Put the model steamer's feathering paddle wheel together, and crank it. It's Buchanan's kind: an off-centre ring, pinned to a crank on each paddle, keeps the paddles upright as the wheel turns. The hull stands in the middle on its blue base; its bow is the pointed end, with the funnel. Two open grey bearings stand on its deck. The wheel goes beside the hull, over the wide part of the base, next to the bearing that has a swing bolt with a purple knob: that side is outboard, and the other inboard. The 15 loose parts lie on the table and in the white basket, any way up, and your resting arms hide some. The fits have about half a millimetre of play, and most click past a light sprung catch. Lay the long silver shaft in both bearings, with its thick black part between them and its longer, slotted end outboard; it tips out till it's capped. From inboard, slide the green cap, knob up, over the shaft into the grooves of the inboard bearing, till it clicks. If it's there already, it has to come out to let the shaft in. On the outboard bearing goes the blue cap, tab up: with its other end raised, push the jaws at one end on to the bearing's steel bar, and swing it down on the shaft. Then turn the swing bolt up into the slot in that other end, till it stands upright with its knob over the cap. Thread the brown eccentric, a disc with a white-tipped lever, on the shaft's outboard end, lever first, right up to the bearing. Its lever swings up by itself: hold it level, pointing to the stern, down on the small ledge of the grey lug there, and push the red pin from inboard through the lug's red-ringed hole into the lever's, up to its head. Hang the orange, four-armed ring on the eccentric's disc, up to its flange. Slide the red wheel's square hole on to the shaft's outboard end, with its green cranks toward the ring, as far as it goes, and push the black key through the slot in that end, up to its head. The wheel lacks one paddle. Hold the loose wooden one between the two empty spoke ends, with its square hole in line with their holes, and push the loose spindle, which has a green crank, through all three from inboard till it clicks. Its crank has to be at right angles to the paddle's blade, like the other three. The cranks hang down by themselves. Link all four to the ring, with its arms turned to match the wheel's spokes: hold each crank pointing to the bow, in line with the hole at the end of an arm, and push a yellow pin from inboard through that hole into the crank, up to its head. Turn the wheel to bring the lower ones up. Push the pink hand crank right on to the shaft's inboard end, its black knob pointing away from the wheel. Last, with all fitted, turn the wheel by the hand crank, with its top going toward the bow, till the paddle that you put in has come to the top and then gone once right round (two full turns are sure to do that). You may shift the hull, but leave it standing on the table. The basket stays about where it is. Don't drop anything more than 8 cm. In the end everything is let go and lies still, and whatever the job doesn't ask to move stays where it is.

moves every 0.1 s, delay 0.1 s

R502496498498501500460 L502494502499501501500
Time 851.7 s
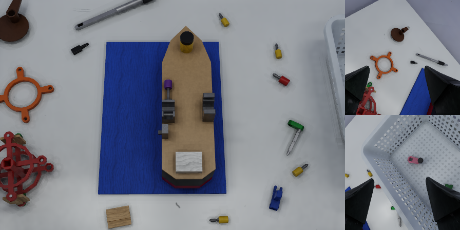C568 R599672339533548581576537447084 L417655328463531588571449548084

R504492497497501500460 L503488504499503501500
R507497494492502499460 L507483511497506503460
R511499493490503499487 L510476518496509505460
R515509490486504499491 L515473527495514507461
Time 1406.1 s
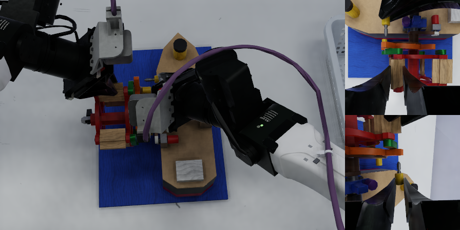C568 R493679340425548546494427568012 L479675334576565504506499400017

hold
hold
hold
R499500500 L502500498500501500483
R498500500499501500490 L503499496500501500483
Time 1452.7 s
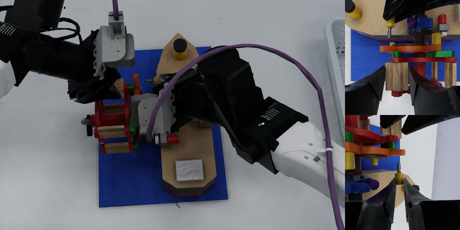C568 R493680339424549543492427568012 L480678336577564506506502400034

R500496500 L499502495497499501500
R500496500 L499502495497499501500
R500496500 L499502495497499501500
R500496500 L498502495497499501500
R500496500 L498502495497499501500
R500497500 L498502495497499501500
R500496500 L498502495497499501500
R500497500 L498502495497499501500
R500497500 L498502495497499501500
R501497500 L498502495497499501500
R501499502 L498499498497499501500
R501501503501499501490 L498496501496500501500
R501501504 L498495502496500501500
R501503505 L501489509
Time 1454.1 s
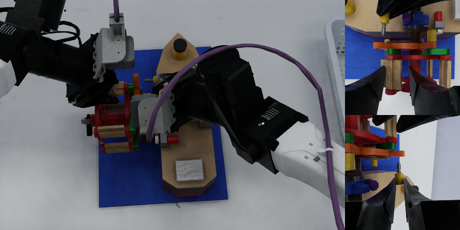C568 R493679339423548543492427568012 L478681333575567501507495400035

R502505506500499501490 L505476519508501496500
R502507506 L505474519510501495500
R503508507 L506475522511501495500
R504510508500500499490 L506476524513501494500
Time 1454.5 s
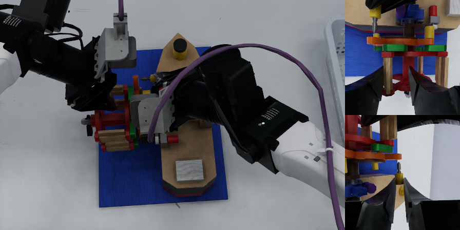C568 R492678339421545542493426567012 L478681332573569497507488401035

R504512507 L506478525513501494500
R504512507 L506479525514501494500
R505513506 L506479525514501494500
R505514506 L506478525514501494500
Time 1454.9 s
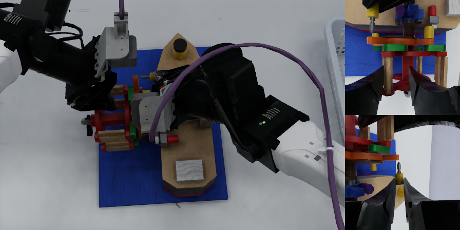C568 R491677340420544541494425566012 L478681332572569496507487401035

R505514506 L506478525514501494500
R505514506 L506479525514501494500
R506514506 L506478525514501494500
R506514506 L506478525514501494500
R505513505 L506479525514501494500
R504510503 L506478525514501494500
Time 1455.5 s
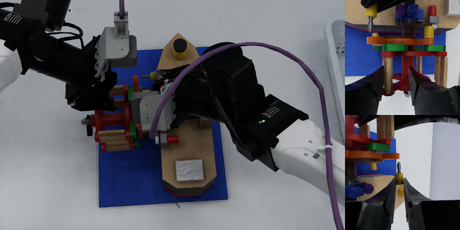C568 R492678340421544542494426567012 L478681332572569496507487401035

R503509503 L506478525514501494500
R504510503 L506479525514501494500
R503510503 L506478525515501494500
R503510503 L506479525515501494500
R503510503 L506478525515501494500
R504509503 L506478525515501494500
R504509503 L506478525515501494500
R503508502 L506479525515501494500
R503507501 L506479525515501494500
